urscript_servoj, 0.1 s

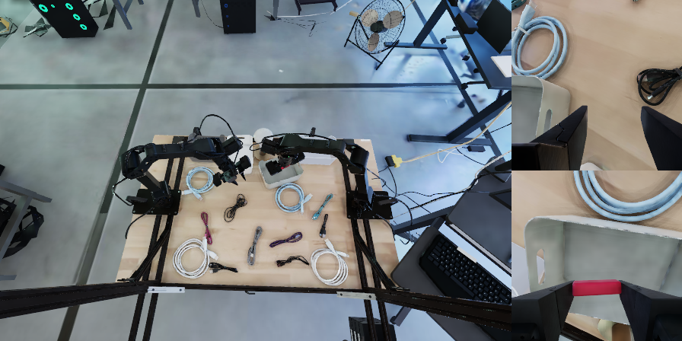R joints -21 118 93 -66 10 40, 172 -108 82, 15 -7 -99, -46 88 -13, 50. L joints 24 90 65 -41 29 86, 65 97 144, -30 -50 -81, -42 84 -36, 38. Camera -301 17 1027, 43 1 -90, 2 -100 -1
servoj([-0.3584, 2.0594, 1.6309, -1.1461, 0.1662, 0.6972]) # right
rq_move(95) # right
servoj([0.4236, 1.5773, 1.1325, -0.7105, 0.5018, 1.5062]) # left
rq_move(133) # left

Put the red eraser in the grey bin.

servoj([-0.3631, 2.0804, 1.5730, -1.0649, 0.1664, 0.7008]) # right
rq_move(225) # right
servoj([0.4237, 1.6231, 1.1753, -0.7400, 0.4919, 1.5504]) # left
rq_move(135) # left
